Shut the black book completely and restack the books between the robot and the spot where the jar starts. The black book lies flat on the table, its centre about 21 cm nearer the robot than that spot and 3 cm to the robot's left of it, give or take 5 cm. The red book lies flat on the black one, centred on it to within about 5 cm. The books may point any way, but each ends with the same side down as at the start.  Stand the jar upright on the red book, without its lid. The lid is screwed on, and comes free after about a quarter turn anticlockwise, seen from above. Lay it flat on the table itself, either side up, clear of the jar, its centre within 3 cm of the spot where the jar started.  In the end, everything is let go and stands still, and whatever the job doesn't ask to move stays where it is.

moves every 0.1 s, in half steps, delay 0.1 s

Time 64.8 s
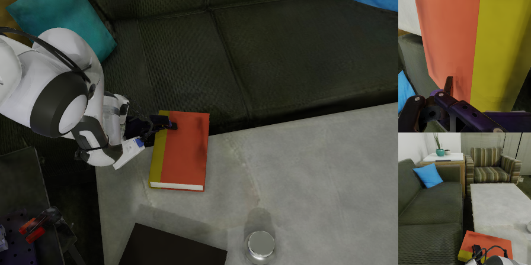C555 R479773431577558527439579502090e431631358

R522498509505502493500
R521498507504502494500
R516498505504502494500
R511498504
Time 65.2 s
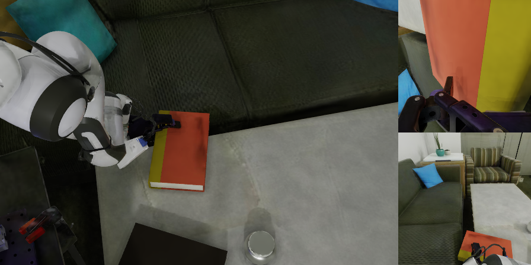C555 R482773432578556528441581503090e430633357

R505500502
hold
hold
R504498503
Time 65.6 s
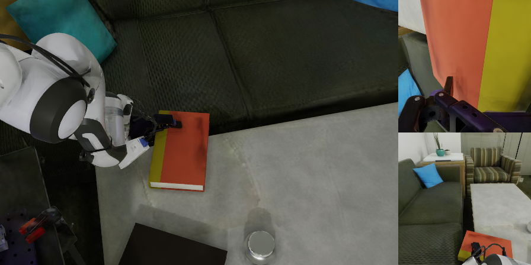C555 R483773432578555528442581503090e430633357

R503498501
hold
hold
hold
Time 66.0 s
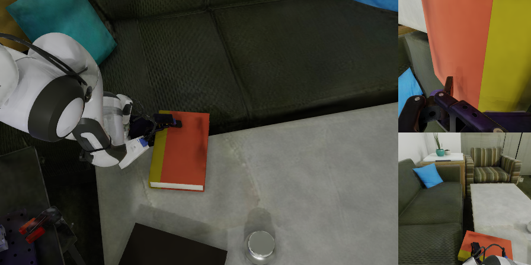C555 R483773432579554529443582504090e429634358

hold
hold
R500490500499502498485
R500482500498502496485
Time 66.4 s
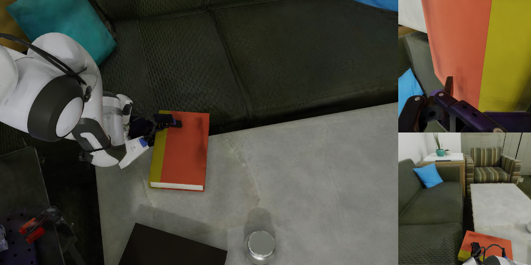C555 R483773432579554529443582504088e428634358

R498474501499500494472
R496468502499500494482
R498458501498500492466
R500452496498500492469
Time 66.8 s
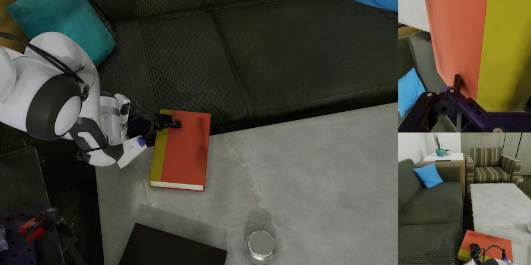C555 R483771433581551528446584505071e427634358

R509446487497500488464
R517440480496500482467
R528436471497500475464
R538434464496502469469
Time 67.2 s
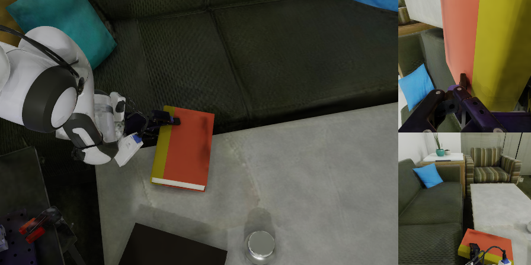C555 R483766433585544529453588504057e426632360

R544424458495502471473
R548412457494502474477
R549400454495502476481
R549386454495502476484
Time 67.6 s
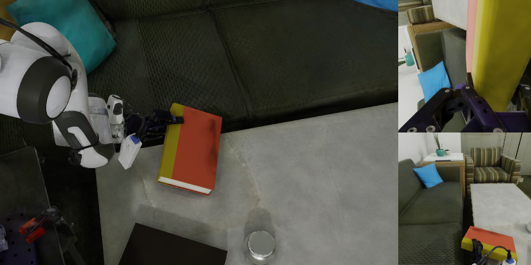C555 R488760429590532528466594504044e423630361

R541380460494514478484
R526382467494526483484
R512390470492538488490
R500400469491544491490
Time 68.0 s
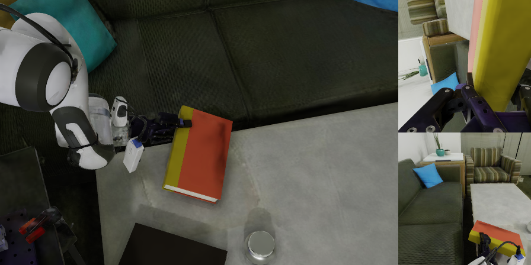C555 R494752422595526519472596508044e424625363

R495408467488546493490
R496414464486548494490
R502420463485550496490
R508422462486552498490
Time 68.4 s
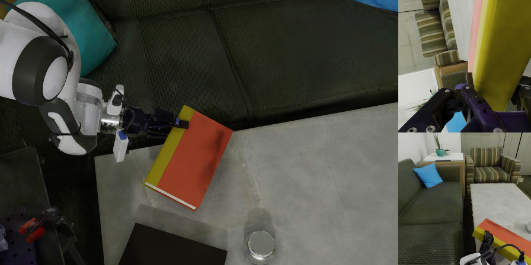C555 R491745415596525493476596517044e424622364

R514426460486552498490
R515430457484552499490e508496498
R516434441484552499490e513492498
R513438427484550499490
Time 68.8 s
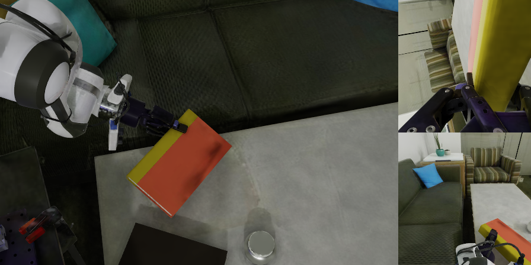C555 R491741409592527471479595523044e425622363

R511444414484542499490
R514448406483534502490
R514450402485528501490
R513448427487520500490
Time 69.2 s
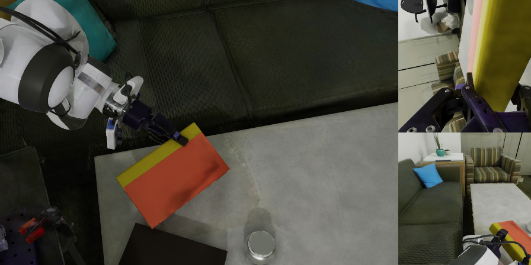C555 R492740396583527452484595525044e427622363

R510444424487518500490
R506436421488518499490
R505432411489520501490
R505428428487516502490
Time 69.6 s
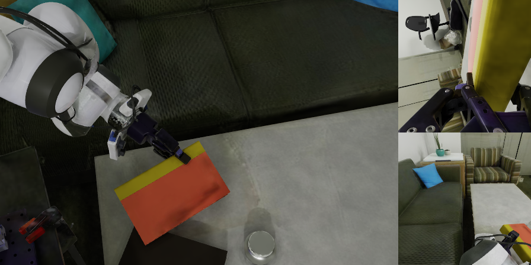C555 R493742384578527443486595527044e431621361

R505426424487516502490
R507426419487516502490
R504426409487518502490
R504428427487514502490
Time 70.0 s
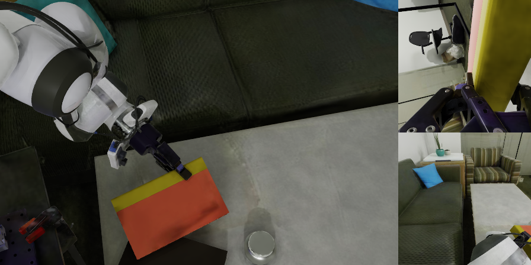C555 R494742373572527437489595528044e436618360

R504428422487516502490
R504428418490516503490e535424490
R503428411490518503490e537422489
R506430426488512503490
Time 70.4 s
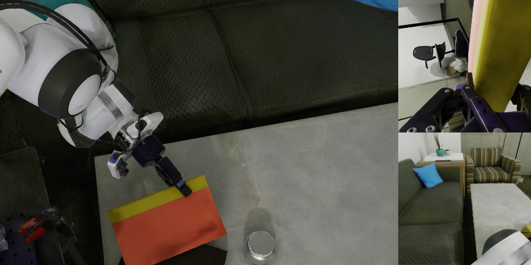C555 R494741362566526430492596528044e440616358

R508434434489510505490
R508436443492508506490
R508438447492508506490
R507438454492508506490
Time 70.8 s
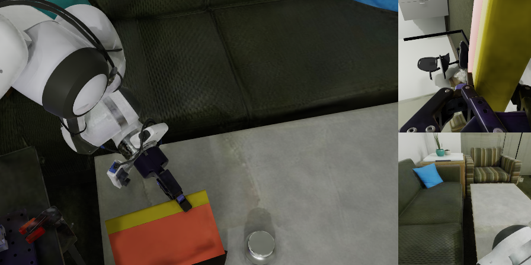C555 R495740352561525425494596528044e443613356

R507438461492506506490
R506440468492504506490
R504442471492502506490
R503442474492502506490
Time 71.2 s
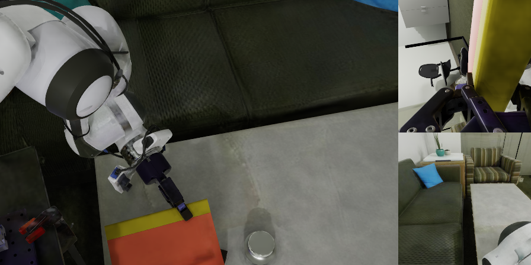C555 R495740347558526423495596528044e446612355

R503442474492502506490
R505442473492504506490
R506442479492502506490
R505442484492500506490
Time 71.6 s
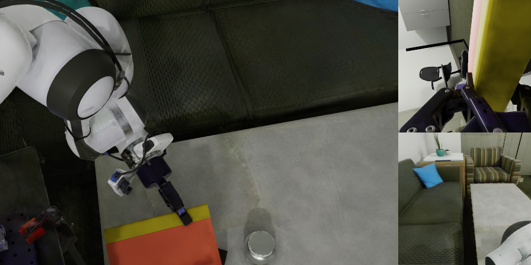C555 R495740344556525421496596528044e447611354

R505442491492500506490
R504442494492498506490
R504442494492498506490
R504442494492498506490
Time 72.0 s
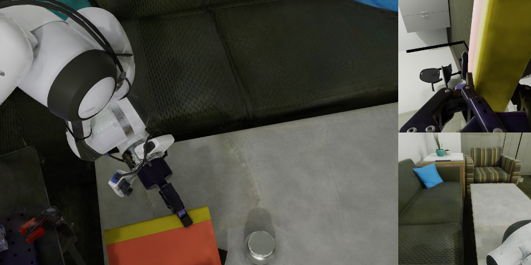C555 R495740343556525421496596528044e447611354

R504444494492498506490
R502452495494498505490
R501462497494498505490
R499476498
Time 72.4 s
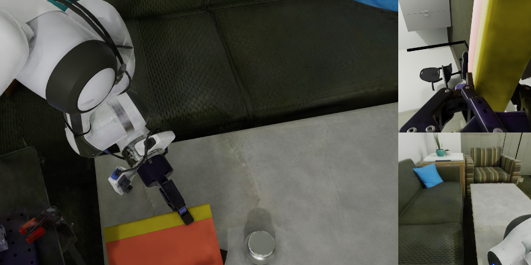C555 R496735343556525421494596527044e448606354

R497490499
hold
R496506502
R497508504
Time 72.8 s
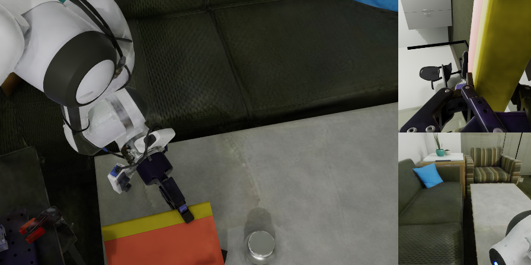C555 R496732342556525421492597525044e448603354

R500508504
R502508504
R502508504
R504508503
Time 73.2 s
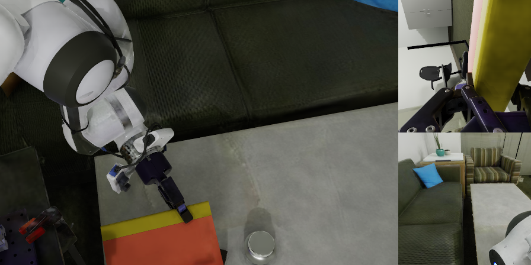C555 R495732342556525421492597525044e448603354

R504508503
R503508501
R503506501
hold
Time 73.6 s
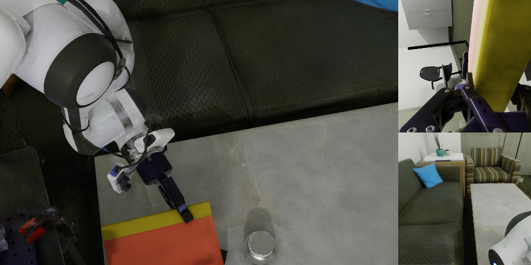C555 R496732342556524421493597525044e448604354

hold
hold
hold
hold
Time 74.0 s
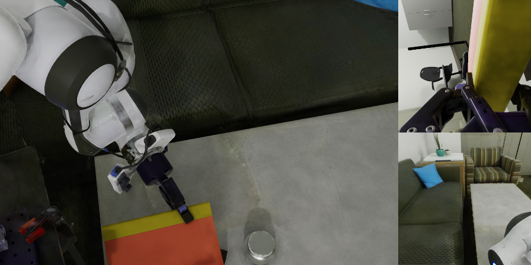C555 R496733342556524421493597525044e448605354

R503526496
R505552493
R508578489
R513598489
R514586493
R515568499
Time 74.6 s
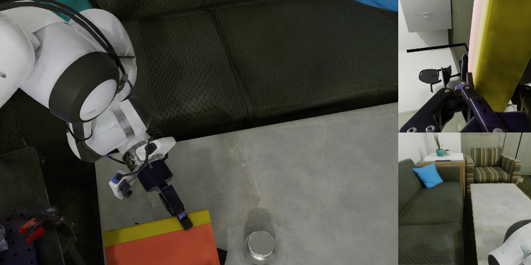C555 R495741341555524420493597525044e448612353

R515548504
R515534508
R518520509503494501514
R518512505504494500500
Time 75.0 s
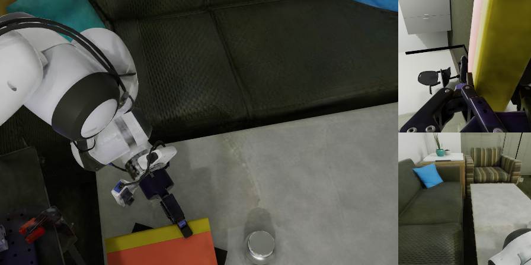C555 R495748340554524419494597525044e447620352

R519508502505494502519
R516510501510494502512
R518518496524494504522e515454499
R519522489539494507518e531426491
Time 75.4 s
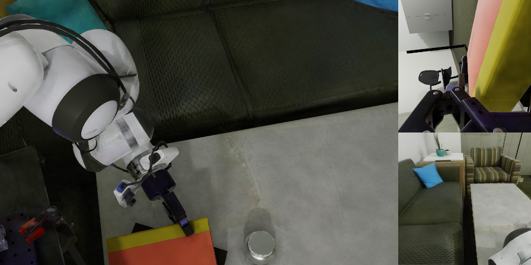C555 R496747339554523419493597523064e448619352

R517526485552496510524
R513522480559498511515
R488514503549500509507
R467508527537500507500
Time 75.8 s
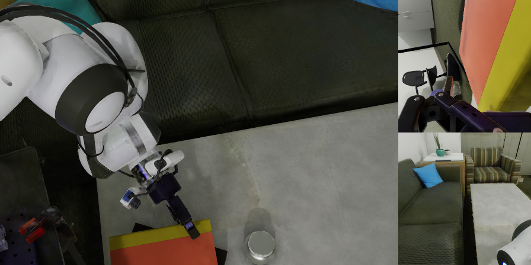C555 R500750338554538425489592538090e452612350

R448504552526500503500
R434508570521498503500
R441482560533504508500
R452452543543510515500
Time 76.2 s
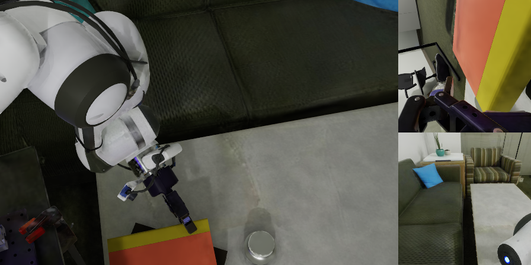C555 R497749343554545429486588545089e454605349

R473434522555516522500
R484430508563520529500
R511454490567524532500
R531480482568522534500
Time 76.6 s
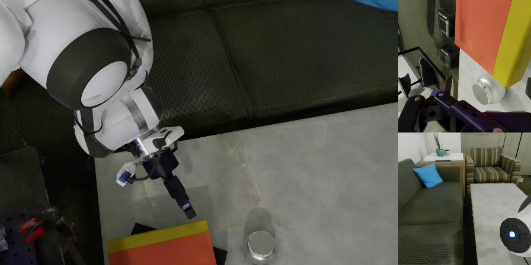C555 R498739349547560435482578560089e457591344

R518502487553516525500
R524520490548512525500
R528530502548510525500
R521532516545508523500
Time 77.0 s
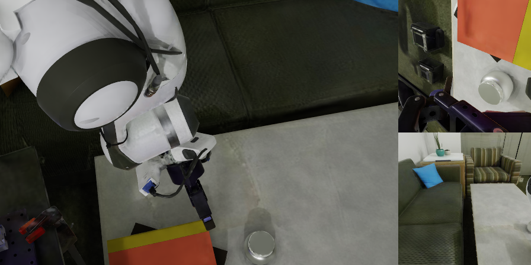C555 R507736343534577446481562576089e466579330

R538530515549510523500
R553530516552512524500
R545528520548510521500
R552528519551512522500
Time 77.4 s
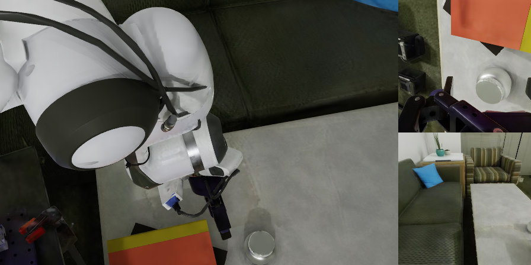C555 R516738340525587458478548585089e471578319

R556532524553514523500
R544534532548514521500
R555540531551514522500
R562544532555516522500
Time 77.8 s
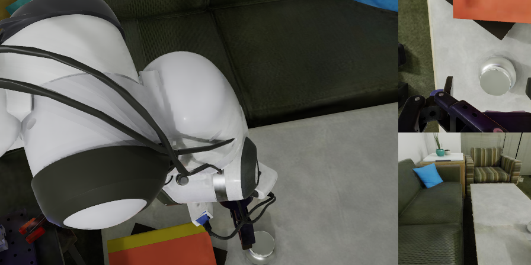C555 R526738337514595471479532592089e476580306

R556542537551514517500
R557560534547514515500
R552572537543514510500
R541574542537512507500
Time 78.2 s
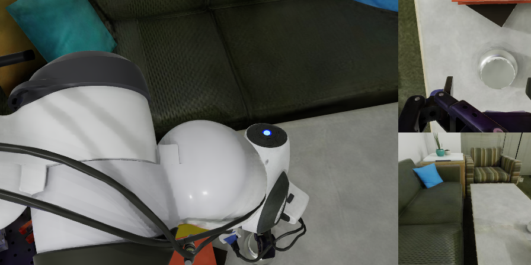C555 R534741335502599485480515597089e479587293

R529578546530512501500
R520574546523510497500
R514566547521508497500
R513558545520508495500
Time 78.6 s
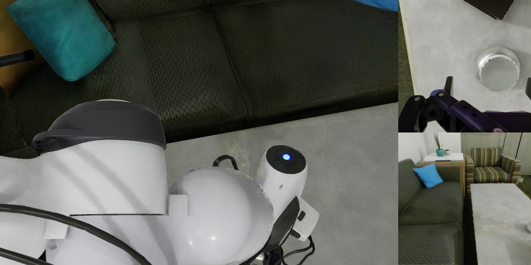C555 R536750335497600492482507598089e481597288

R513548540517508494500
R514542538516508492500
R514540538516508492500
R514538538514508493500
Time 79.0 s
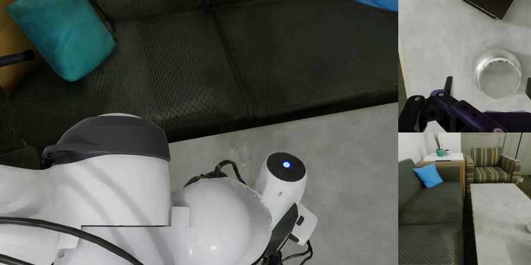C555 R537754336497600494482506598089e481602288

R511538537514508493500
R511534537514506493500
R511530537514506493500
R511524537513506491500
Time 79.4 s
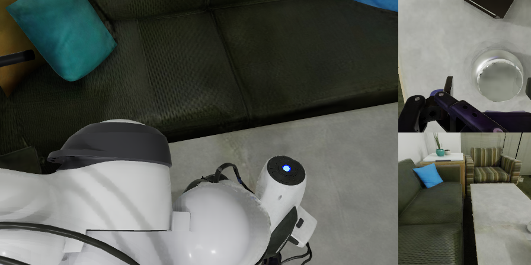C555 R537756336497600494482505598089e481604288

R510520535513508491500
R510518535513508491500
R510516535513508491500
R510516529512508492500
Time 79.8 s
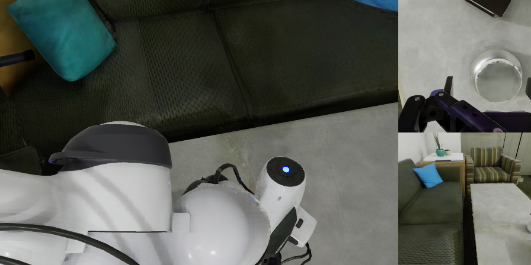C555 R537757337497600496482504598089e481606289

R510512524508506494500
R511504517506506495500
R510498511505504496500
R507494505
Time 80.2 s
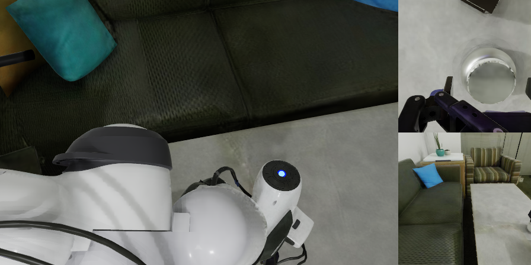C555 R538760340499600500485500599089e481608290

R503494501
R499496498
R498496496
R496496497
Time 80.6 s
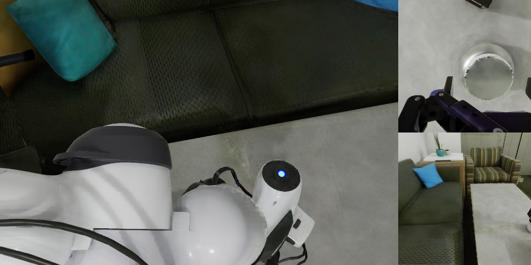C555 R538760341500600501486500599089e481608290

R496496497
R496496497
R496496497
R496496497
R496496497
R496496497
R496496497
R496496497
R498496496
R499496498
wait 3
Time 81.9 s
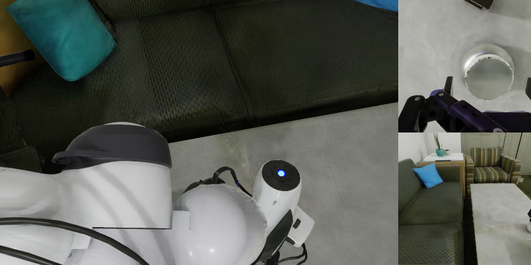C555 R538759341500600500486500599089e481608290

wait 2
R500508500500500500493
R501514502500500500493
R502520504500500500494
R503524505
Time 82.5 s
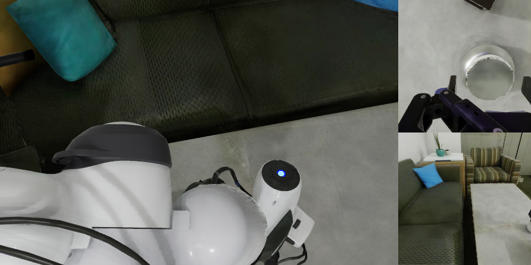C555 R538759340500600500486500599082e481608290

R504530507
R504534509
R507532510
R509530509
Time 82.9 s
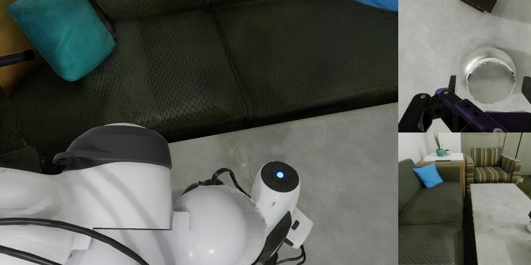C555 R537760340500600500486500599082e481608290

R512526510
R513522509
R513520509
R512520510
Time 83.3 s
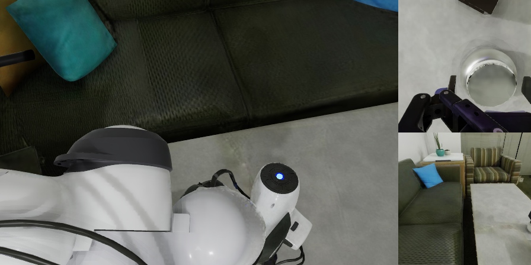C555 R537761340500600500486500599082e480609290

R512518510
R510514506
R508508503
R506502499
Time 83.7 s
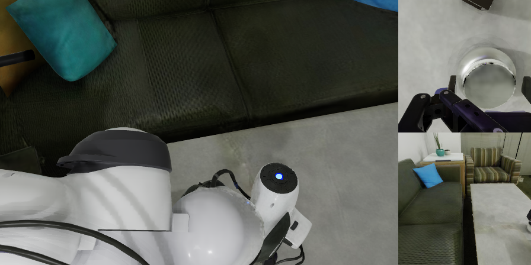C555 R538764342500600500486500599082e480612291

R503498496
R501496497
R497496499
R495496498
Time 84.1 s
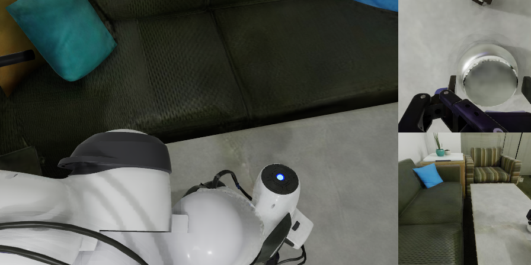C555 R539764341501600500486500599082e480613291

R495496498
R495496498
R495496498
R495496498
R495496498
R495496498
R496496500
R496496500
R497496499
R497494499
R500494500
R500494500
R500496500
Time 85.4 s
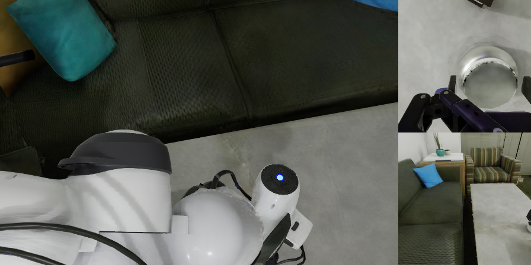C555 R539764341500600500486500599082e480613291

hold
hold
hold
hold
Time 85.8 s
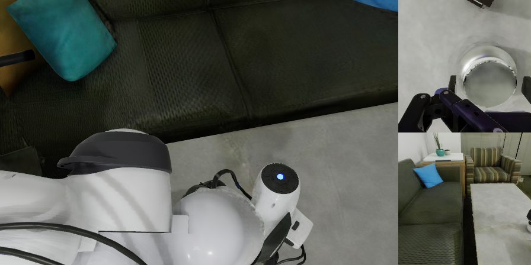C555 R538763341500600500485500599082e480612291

R502502499500500500482
R502502499500500500482
R502500499500500500485
R502500499500500500495
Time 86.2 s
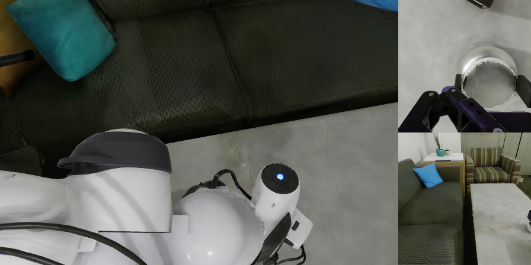C555 R538763341500600500485500599067e480612291

hold
hold
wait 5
R500502500500500500482
R500502500500500500482
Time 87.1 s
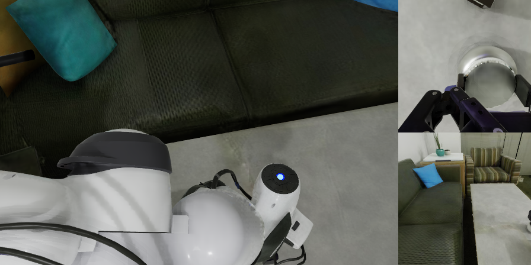C555 R538763341500600500485500599064e480612291

R500502500500500500483
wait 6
R500456500
R500410500
R500364500
R497330499
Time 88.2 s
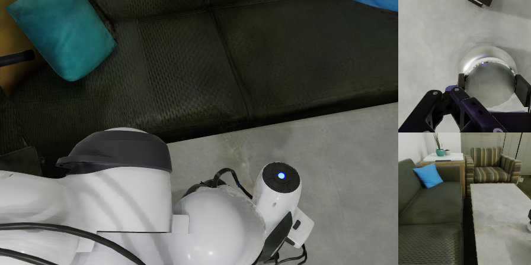C555 R539760342500600501485499599064e480609290

R493358495
R465376488496510502490
R441394484498518501490
R412424481499532503490
